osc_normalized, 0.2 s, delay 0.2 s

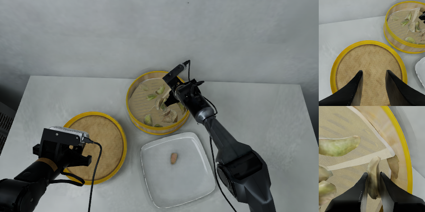R 564 -62 45, 52 8 -85, 57 -77 28, 17. L 303 239 214, 67 -11 -73, -19 -98 -3, 32. Camera 149 0 777, 43 1 -90, 2 -100 -1

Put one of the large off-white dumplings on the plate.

[-0.027, -0.016, 0.164, 0.028, 0.033, -0.007, 0.74, 0.000, 0.000, 0.000, 0.000, 0.000, 0.000, 0.37]
